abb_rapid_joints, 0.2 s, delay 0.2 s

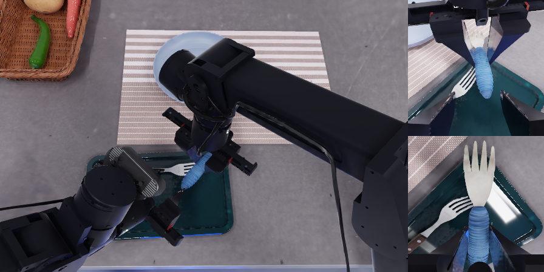R joints 42 118 99 -70 -6 82, 282 -21 70, -9 8 -99, -64 -77 0, 20. L joints -51 72 30 6 -7 -2, 234 37 101, 58 -56 -58, -71 -70 -3, 46. Camera 0 3 699, 47 -4 -88, -3 -100 3
T_ROB_R: MoveAbsJ [41.9,118.3,98.9,-70.3,-5.9,81.8], vmax, fine, tool0;
T_ROB_R: g_MoveTo 20.5;
T_ROB_L: MoveAbsJ [-50.7,72.0,29.8,6.4,-6.9,-2.1], vmax, fine, tool0;
T_ROB_L: g_MoveTo 46.4;

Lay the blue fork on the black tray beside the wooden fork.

T_ROB_R: MoveAbsJ [43.8,118.7,99.4,-70.7,-5.9,85.7], vmax, fine, tool0;
T_ROB_R: g_MoveTo 0.0;
T_ROB_L: MoveAbsJ [-52.8,75.3,29.3,12.3,-11.1,-5.4], vmax, fine, tool0;
T_ROB_L: g_MoveTo 46.2;
